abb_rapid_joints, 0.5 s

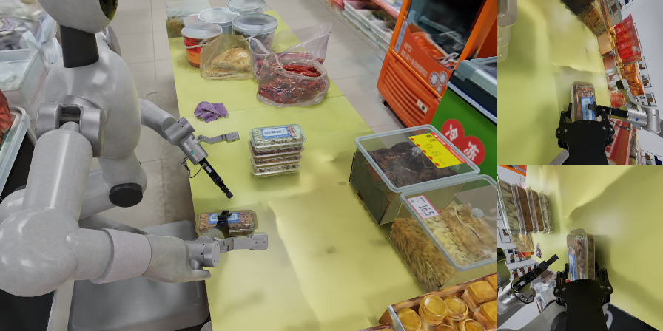R joints -15 87 -32 -105 120 23 18, 311 -247 44, 37 69 -63, -9 -64 -76, 62. L joints -8 15 57 -110 -85 14 41, 330 -153 87, 49 -70 -53, -10 -64 76, 51. Camera 242 -848 887, 16 70 -70, 98 -22 0
T_ROB_R: MoveAbsJ [-14.8,86.7,-32.3,-104.9,119.6,23.1,17.7], vmax, fine, tool0;
T_ROB_R: g_MoveTo 61.8;
T_ROB_L: MoveAbsJ [-8.1,15.3,57.5,-110.4,-84.8,14.1,41.0], vmax, fine, tool0;
T_ROB_L: g_MoveTo 50.5;

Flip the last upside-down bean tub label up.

T_ROB_R: MoveAbsJ [-16.4,90.3,-33.6,-100.9,119.1,23.0,25.6], vmax, fine, tool0;
T_ROB_R: g_MoveTo 50.0;
T_ROB_L: MoveAbsJ [-7.3,9.6,59.3,-105.3,-80.8,13.3,40.1], vmax, fine, tool0;
T_ROB_L: g_MoveTo 49.6;
